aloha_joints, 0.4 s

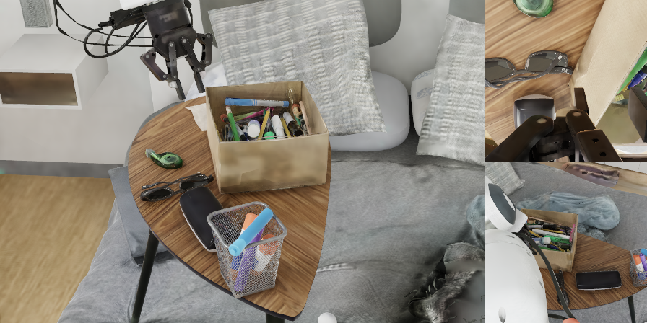R joints 10 17 22 -98 -33 112 113, 609 238 153, 27 -32 -91, 91 40 13, 36. Camera 656 -1123 820, 3 86 -52, 100 -4 -1
[0.170, 0.291, 0.390, -1.716, -0.571, 1.961, 1.968, 0.40]

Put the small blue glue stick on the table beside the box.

[0.245, 0.619, 0.328, -1.244, -0.557, 1.784, 2.087, 0.41]
